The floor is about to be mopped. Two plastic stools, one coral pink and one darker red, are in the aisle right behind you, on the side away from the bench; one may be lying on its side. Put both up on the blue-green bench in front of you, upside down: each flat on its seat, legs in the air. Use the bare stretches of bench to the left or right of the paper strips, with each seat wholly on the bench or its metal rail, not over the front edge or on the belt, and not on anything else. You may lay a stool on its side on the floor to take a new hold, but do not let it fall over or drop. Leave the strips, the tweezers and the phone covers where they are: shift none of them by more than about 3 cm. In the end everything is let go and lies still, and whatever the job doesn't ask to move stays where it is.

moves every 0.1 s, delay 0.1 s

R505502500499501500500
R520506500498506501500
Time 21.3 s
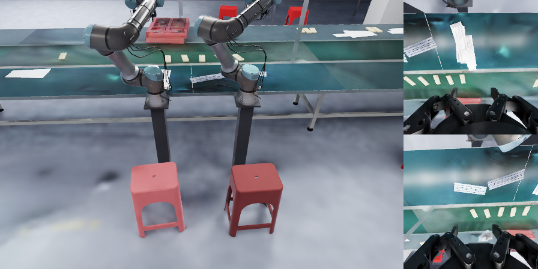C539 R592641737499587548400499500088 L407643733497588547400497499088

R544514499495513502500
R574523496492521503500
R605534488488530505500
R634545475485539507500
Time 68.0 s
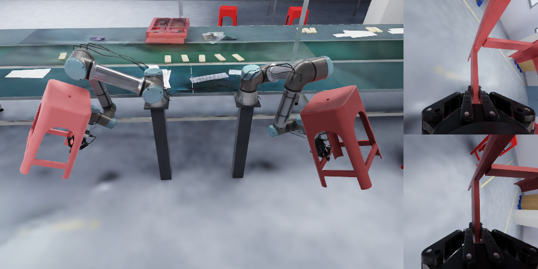C539 R692788540557575467559435452018 L292791565450573453427436477018

R515484503 L481485509500506502490
R515483503 L480484509500506502490
R515483503498500499490 L480484509500507502490
R515483503 L480485509500507502490
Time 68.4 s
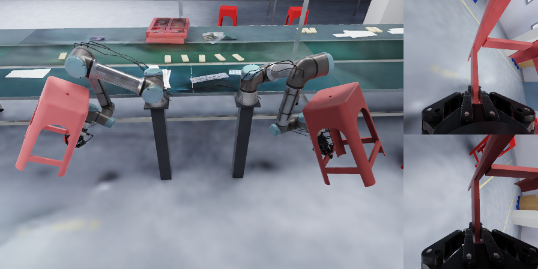C539 R696784541558575466558434453018 L288788567447572455427434480018

R514484503 L482486509500506502490
R514484503499501499490 L482486509500506502490
R515484503 L482486509500506502490
R515484502499501498490 L482485509500506502490
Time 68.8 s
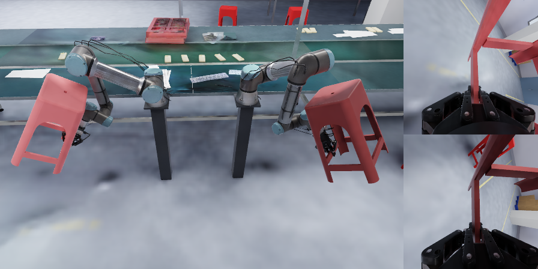C539 R699780543558574466558433453018 L283784569444571458427433484018

R516483502 L481485509499506502490
R516483502 L481485510499506502490
R516483502498501498490 L481484510499507503490
R516483502 L480484510500507503490
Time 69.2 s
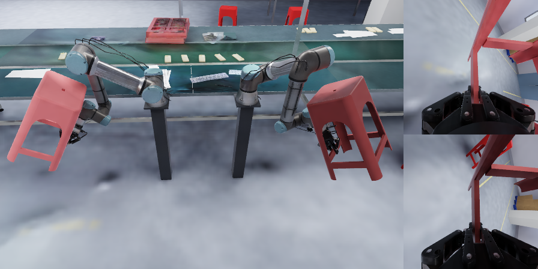C539 R703776543559573465557432453018 L279781571441570460428432488018

R514484502 L482485509500506503490
R514484502 L482485509500506503490
R514484502498501499490 L482485509500506503490
R515483503 L482485509500506503490
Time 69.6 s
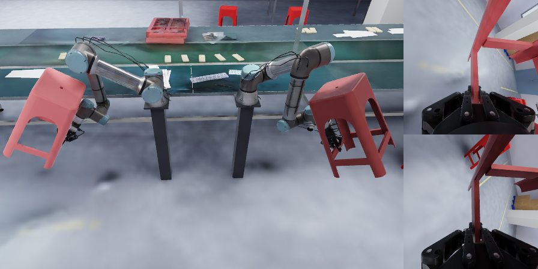C539 R706773544559572464556431454018 L275778573437568463429430492018

R515483503498501498490 L481484510500506503490
R516482503 L481484510500506503490
R516482502498502498490 L480484510500506503490
R516482502 L480484510500506503490
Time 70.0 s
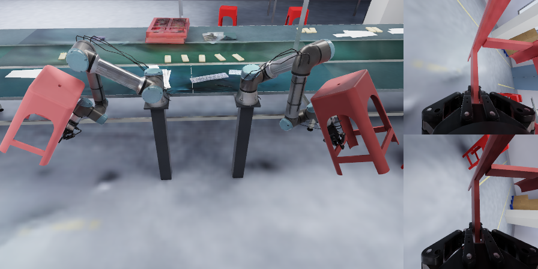C539 R710769545560571463554430454018 L271774575434567466430428495018

R514484502 L482486509500506503490
R514484502 L482485509500506503490
R514484502499501499490 L483485510500506503490
R515483502498501498490 L482485510500506504490
